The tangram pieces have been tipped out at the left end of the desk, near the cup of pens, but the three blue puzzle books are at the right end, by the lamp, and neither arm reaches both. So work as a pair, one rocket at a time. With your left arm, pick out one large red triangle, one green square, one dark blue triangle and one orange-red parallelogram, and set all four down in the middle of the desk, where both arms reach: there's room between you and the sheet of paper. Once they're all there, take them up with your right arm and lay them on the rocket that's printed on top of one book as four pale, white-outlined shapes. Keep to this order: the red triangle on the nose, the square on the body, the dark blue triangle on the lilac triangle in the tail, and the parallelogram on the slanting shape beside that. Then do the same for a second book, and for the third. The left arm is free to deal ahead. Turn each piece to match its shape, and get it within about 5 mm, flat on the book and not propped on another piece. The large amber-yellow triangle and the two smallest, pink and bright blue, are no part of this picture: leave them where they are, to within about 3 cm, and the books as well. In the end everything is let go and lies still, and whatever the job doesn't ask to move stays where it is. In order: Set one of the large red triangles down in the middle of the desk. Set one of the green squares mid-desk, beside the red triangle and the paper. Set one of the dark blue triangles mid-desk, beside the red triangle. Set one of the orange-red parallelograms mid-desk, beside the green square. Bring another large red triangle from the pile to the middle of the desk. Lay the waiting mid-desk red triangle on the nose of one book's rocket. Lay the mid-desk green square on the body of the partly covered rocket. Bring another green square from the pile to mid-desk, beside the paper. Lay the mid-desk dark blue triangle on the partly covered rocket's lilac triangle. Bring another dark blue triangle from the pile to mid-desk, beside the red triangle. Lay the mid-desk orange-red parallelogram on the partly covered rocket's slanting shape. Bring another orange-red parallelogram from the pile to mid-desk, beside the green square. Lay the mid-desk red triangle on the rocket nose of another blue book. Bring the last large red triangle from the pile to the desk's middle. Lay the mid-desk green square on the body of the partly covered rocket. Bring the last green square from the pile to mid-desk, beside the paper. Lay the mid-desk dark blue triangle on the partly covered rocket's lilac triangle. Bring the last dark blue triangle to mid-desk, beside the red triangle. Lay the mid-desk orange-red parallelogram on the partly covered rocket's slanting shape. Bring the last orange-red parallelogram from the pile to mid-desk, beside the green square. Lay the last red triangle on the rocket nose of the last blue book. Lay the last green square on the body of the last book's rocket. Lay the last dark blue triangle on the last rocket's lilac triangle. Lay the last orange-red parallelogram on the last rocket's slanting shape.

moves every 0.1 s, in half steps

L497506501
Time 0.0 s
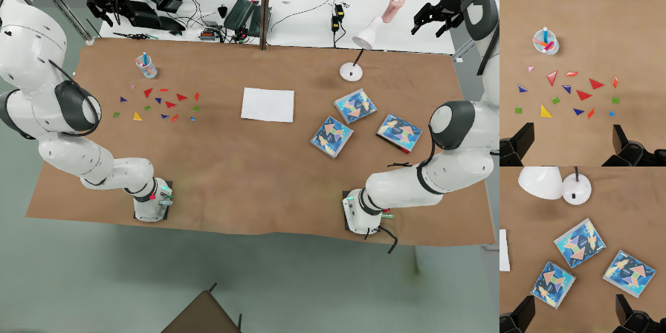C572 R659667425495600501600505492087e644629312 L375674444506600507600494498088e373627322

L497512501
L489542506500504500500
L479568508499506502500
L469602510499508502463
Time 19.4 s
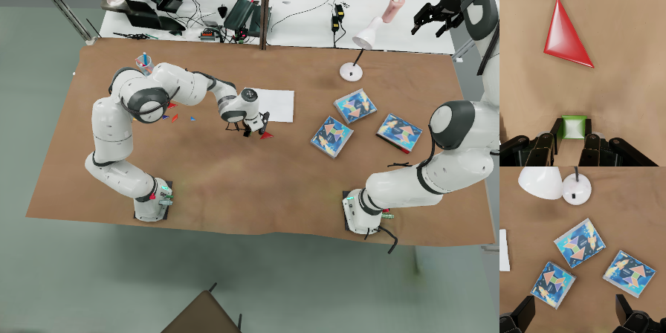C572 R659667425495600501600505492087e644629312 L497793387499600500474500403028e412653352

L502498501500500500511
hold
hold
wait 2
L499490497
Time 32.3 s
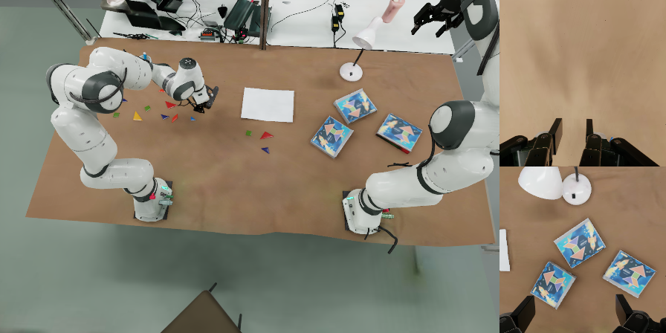C572 R659667425495600501600505492087e644629312 L434782417499600500468500405031e381638346

L383498572501488498500
L383500572500488500500
L382502574498490499500
L384500574498490499500
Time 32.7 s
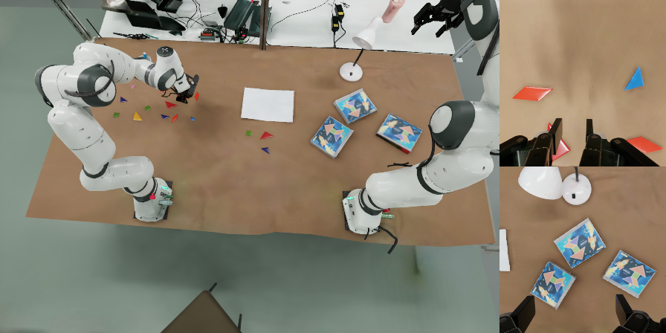C572 R659667425495600501600505492087e644629312 L405782435499600500478500402031e372640350

L384502574499490497500
L382506574501490498500
L388512572498490499500
L390514572498490499500
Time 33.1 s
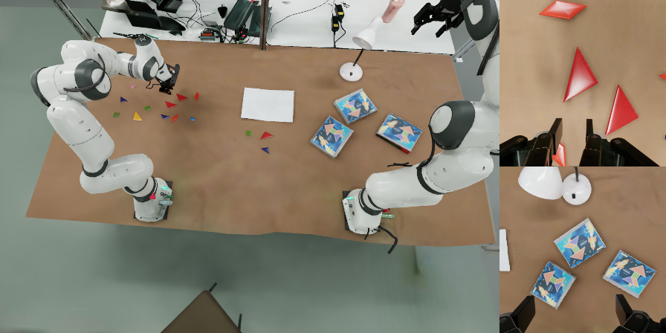C572 R659667425495600501600505492087e644629312 L383783449499600500485500401031e365645356

L413514559498492499500
L430512547501492498500
L465510523
L483506512
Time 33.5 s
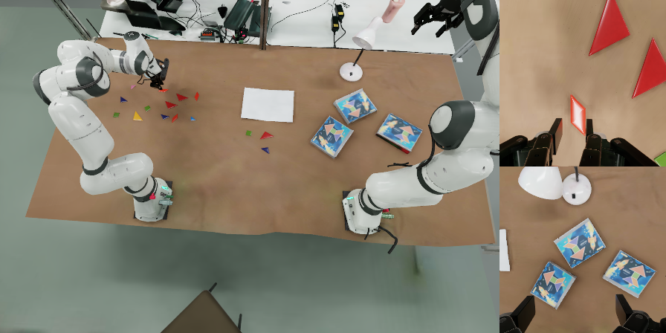C572 R659667425495600501600505492087e644629312 L367786459499600500491500400031e359652361

hold
hold
hold
hold
hold
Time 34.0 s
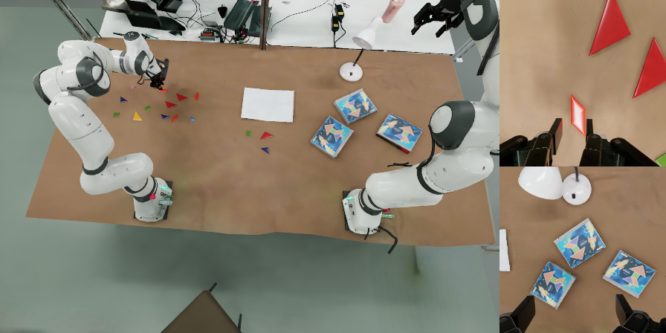C572 R659667425495600501600505492087e644629312 L367786459500600500491500400031e359652362

L501508498
L502518496
L503526495
L502528496
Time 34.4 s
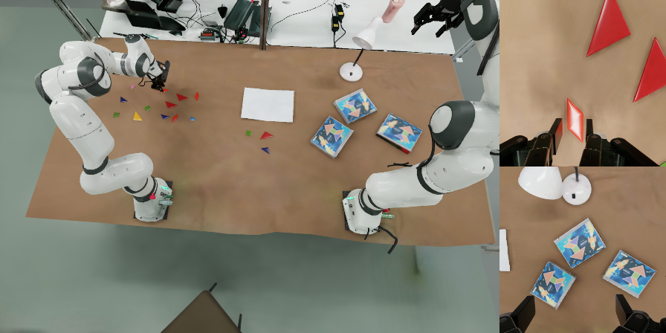C572 R659667425495600501600505492087e644629312 L368790458500600500490500400031e359653363

L500522500
L499518502
L499512502
L499506502
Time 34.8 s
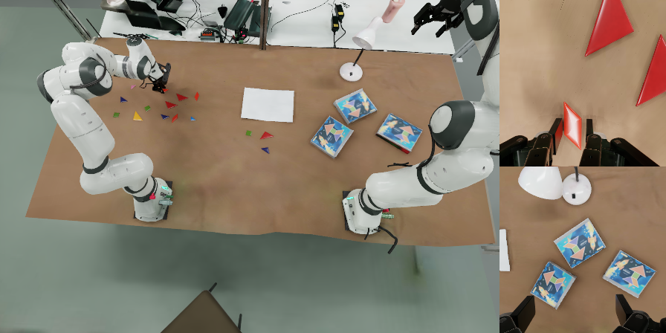C572 R659667425495600501600505492087e644629312 L368793458500600500490500400031e358655364

L499502502
hold
L499502502499498502469
L499502502499500502469
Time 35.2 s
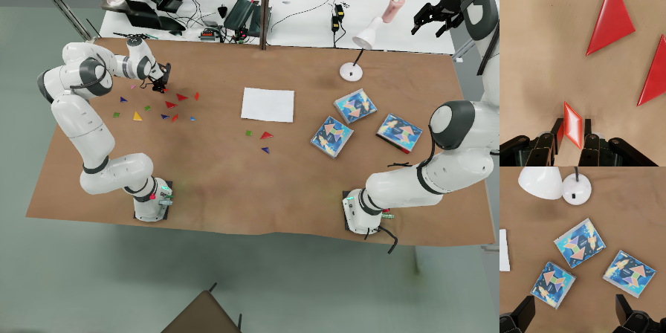C572 R659667425495600501600505492087e644629312 L368793458500600500491500400023e359655364

L499502502500500500473
L500502500500500500481
L500502500500500500481
L503500499500500500481
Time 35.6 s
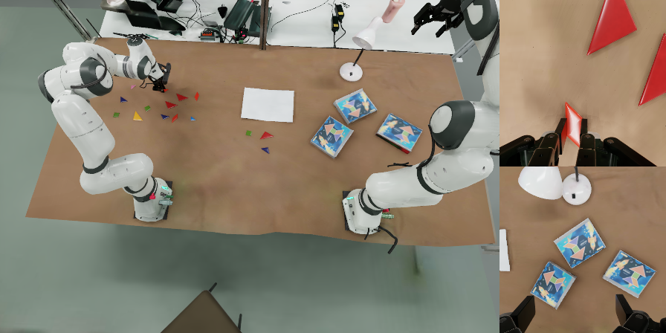C572 R659667425495600501600505492087e644629312 L368793458499600500491500400019e359655364

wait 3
L501490498
L501480498
L504460495
L508448493
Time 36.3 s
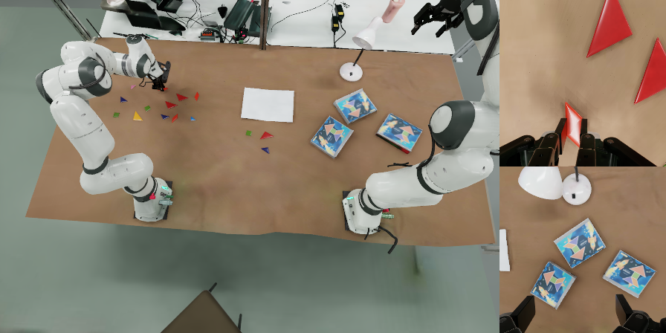C572 R659667425495600501600505492087e644629312 L368788458499600500491500400019e360652362

L531452477500504500490
L551462462498508499490
L581482438499512497490
L594490429501512498490
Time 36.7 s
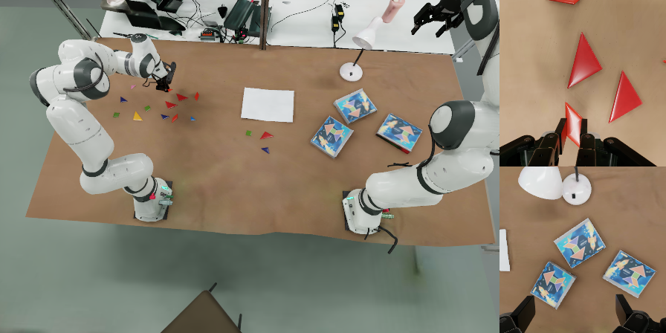C572 R659667425495600501600505492087e644629312 L381782449500600499484499401019e364645356

L607498420502512501490
L607498420502514501490
L606496423502514501490
L602496422502512501490
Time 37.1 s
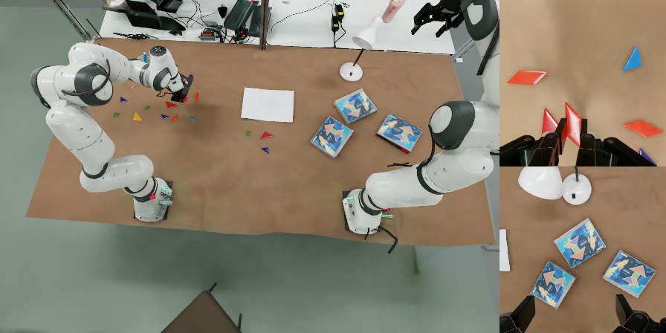C572 R659667425495600501600505492087e644629312 L404782432500600500474500403019e372639349

L604496422502514501490
L608496422500514500490
L606498423500512500490
L605498425500512500490
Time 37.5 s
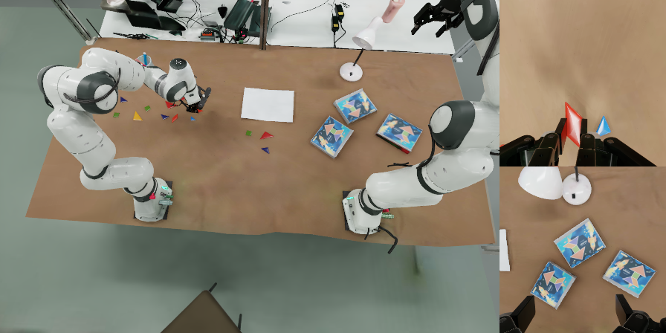C572 R659667425495600501600505492087e644629312 L428782415500600499464499407019e379636344

L606496423502514501490
L605496425502514501490
L605498425502514501490
L605498425502514501490
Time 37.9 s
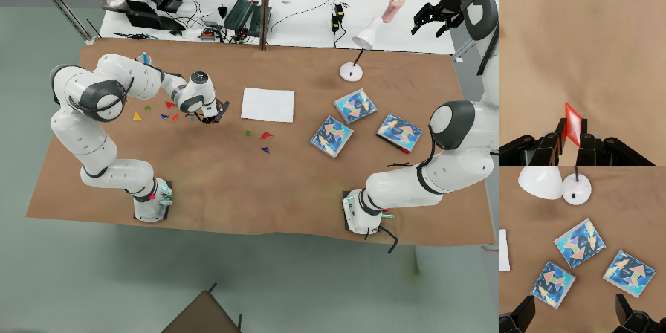C572 R659667425495600501600505492087e644629312 L451782398499600500454500411019e387636341

L608500424500514500490
L609500427500514500490
L608504429500512500490
L608510429502512501490
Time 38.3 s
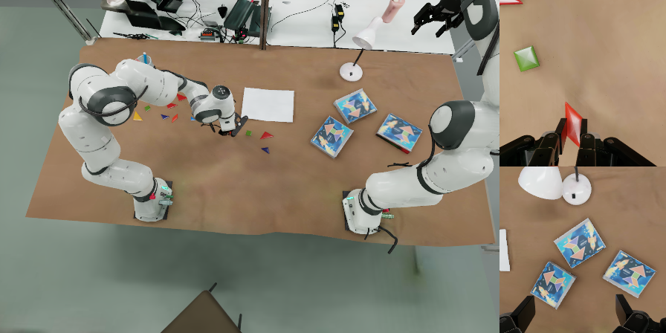C572 R659667425495600501600505492087e644629312 L474783380500600500444500417019e395638341

L606516428502514501490
L604518431500514500490
L583518448499510502490
L565518464501506503490
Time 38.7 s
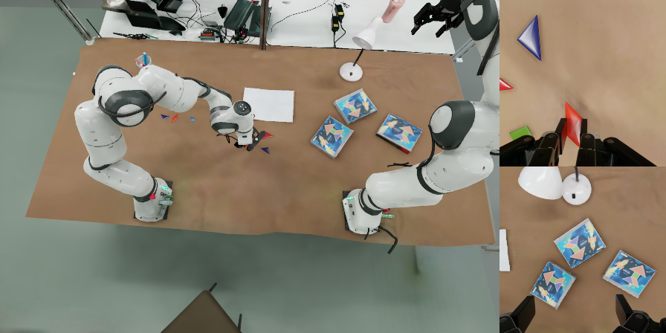C572 R659667425495600501600505492087e644629312 L493786366500600499437499422019e405644344

L538516484
L520516494503502499490
L502516505
L502516505
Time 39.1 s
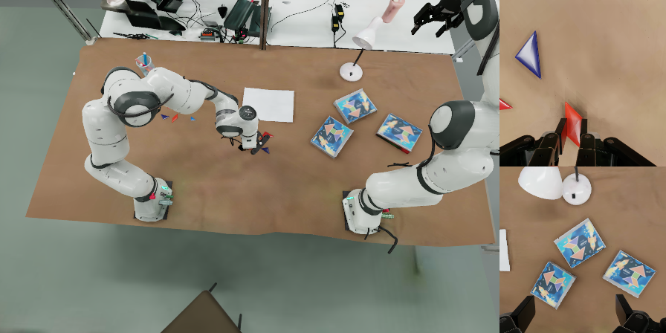C572 R659667425495600501600505492087e644629312 L496790364499600500436500423019e409647346

L502514501
L504508502
L504504506
L502502505
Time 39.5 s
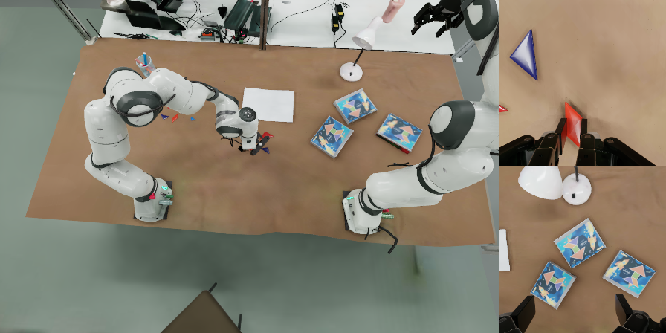C572 R659667425495600501600505492087e644629312 L497792364499600500436500423019e410648347

L503502503500500500514
L503500503500500500512
L503500503500500500512
L503500503
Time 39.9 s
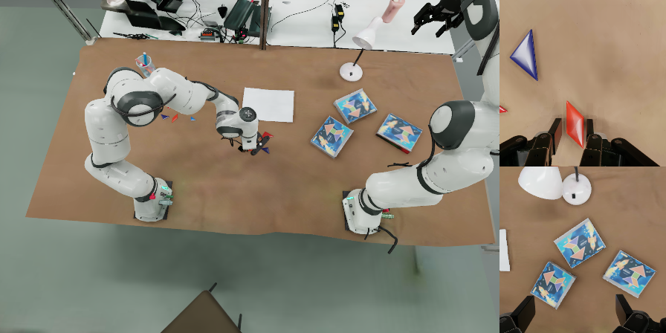C572 R659667425495600501600505492087e644629312 L497792364500600500436500423031e410648347

hold
hold
hold
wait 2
R495504497500498500500 L500488500
